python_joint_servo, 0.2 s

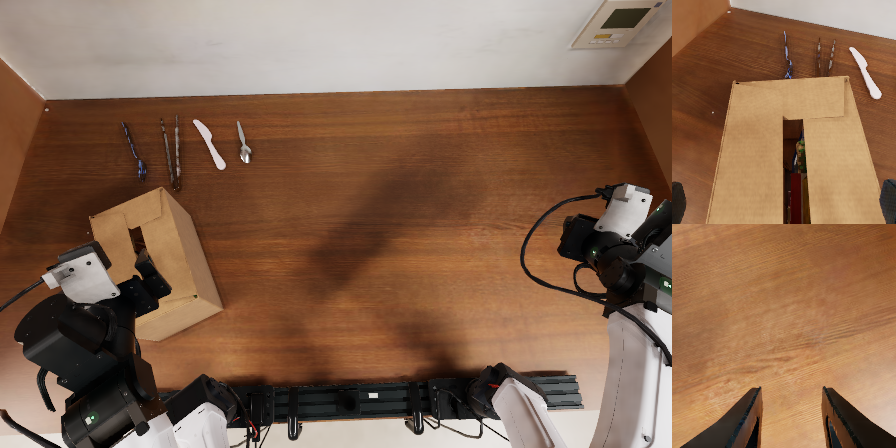R joints -35 62 50 -34 -12 -11, 281 -403 206, 66 -22 -71, -33 -94 -1, 30. L joints 35 31 37 -34 10 7, 220 369 241, 80 36 -49, 40 -92 -2, 92. Camera 67 31 793, 36 -2 -93, -3 -100 0
right.servo_j([-0.610, 1.088, 0.875, -0.595, -0.202, -0.199])
right.gripper.move(0.030)
left.servo_j([0.613, 0.544, 0.650, -0.591, 0.182, 0.115])
left.gripper.move(0.092)

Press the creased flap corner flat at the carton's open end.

left.servo_j([0.641, 0.438, 0.576, -0.562, 0.238, 0.111])
left.gripper.move(0.093)
